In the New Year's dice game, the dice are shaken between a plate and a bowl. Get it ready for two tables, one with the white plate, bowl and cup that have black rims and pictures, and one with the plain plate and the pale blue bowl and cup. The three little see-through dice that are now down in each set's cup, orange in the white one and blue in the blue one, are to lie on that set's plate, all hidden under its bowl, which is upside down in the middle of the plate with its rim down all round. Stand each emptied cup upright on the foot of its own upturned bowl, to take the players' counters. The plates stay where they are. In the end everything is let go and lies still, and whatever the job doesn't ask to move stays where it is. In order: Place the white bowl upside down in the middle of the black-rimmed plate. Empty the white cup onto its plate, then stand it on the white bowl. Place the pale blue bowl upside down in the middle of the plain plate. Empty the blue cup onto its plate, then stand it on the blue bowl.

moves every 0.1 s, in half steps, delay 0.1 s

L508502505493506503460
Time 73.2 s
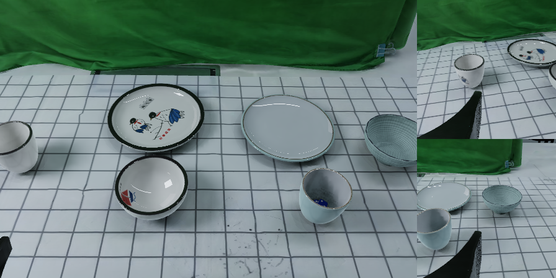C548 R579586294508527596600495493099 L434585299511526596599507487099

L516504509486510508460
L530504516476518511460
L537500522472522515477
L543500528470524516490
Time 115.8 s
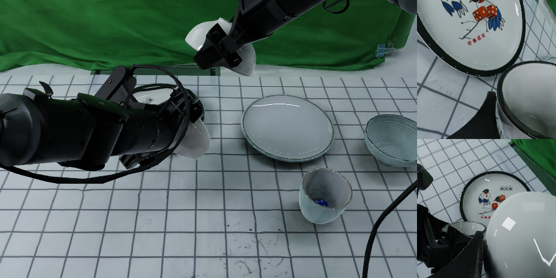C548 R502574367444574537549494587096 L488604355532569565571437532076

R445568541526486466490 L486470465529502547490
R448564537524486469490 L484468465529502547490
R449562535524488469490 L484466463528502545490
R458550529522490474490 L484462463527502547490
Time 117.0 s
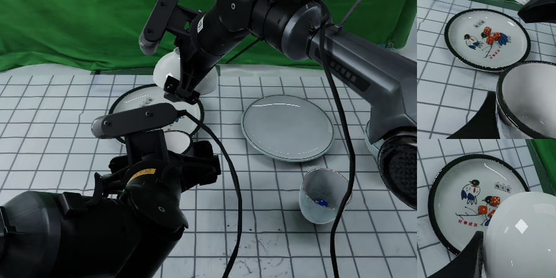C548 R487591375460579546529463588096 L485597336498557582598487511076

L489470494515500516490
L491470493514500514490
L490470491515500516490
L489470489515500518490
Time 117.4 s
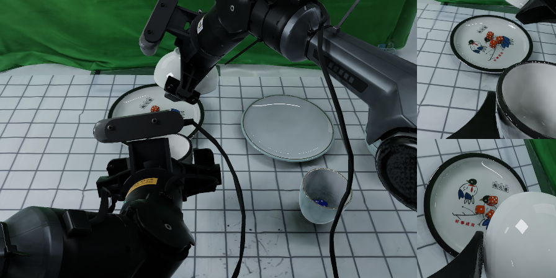C548 R488592376460579547529462588096 L484596334495554584599495510076

L489470494516498513490
L491472499514498508490
L493474503510498505490
L493476505510498503490
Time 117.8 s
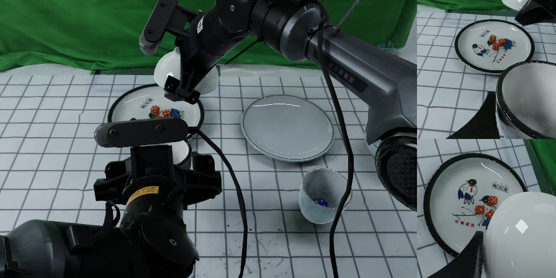C548 R488592376460579547529462588096 L484595332492552585600500509076

L495476504510498503490
L495476504511498502490
L495478504509498501490
L499484503507500502490
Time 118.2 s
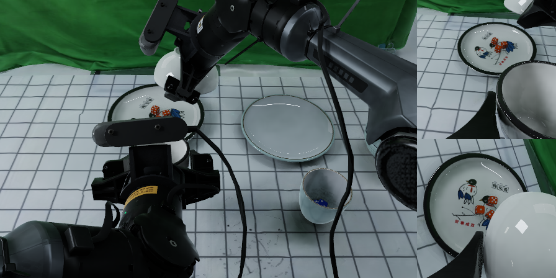C548 R488592376460579547529462588096 L483593332491550586599501510076

L501492502
hold
hold
hold
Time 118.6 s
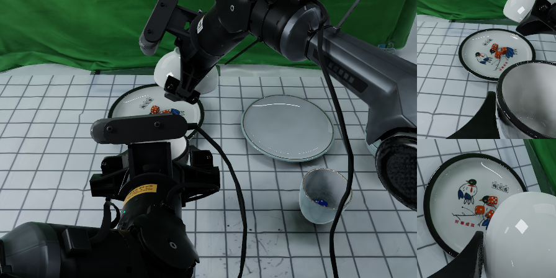C548 R488592376460579547529462588096 L483592333491548587600501510076

hold
hold
R478516500503494497490
R459536499506488493490
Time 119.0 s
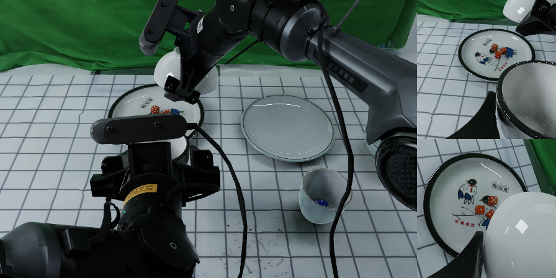C548 R487592376460579547529462588096 L483592333491548587600501510076

R442552495508484488490
R434562491509480486490
R446554493510482487490
R457550500509486490490
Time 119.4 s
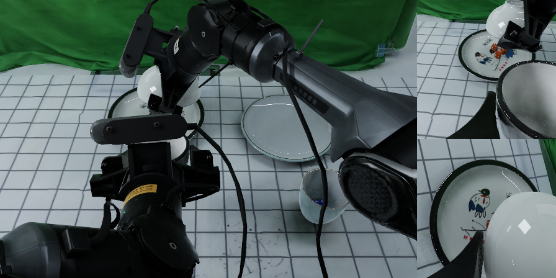C548 R478600375460579547520458588096 L483592333491548587600501510076

R464548506510490492490
R479540512507494495490
R490536513505496496490
R498530507
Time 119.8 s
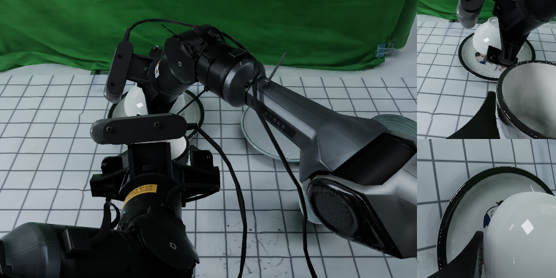C548 R472609375460579547514454588096 L483592333491548587600501510076

R500526506
R501524504
R503530501
R504526500
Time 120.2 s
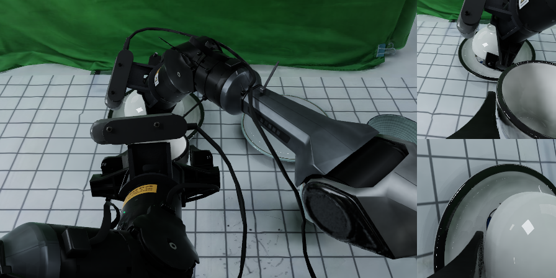C548 R471613376460578548514453587096 L483592333491548587600501510076

R504516499
R504508499
R504506499
R504506499
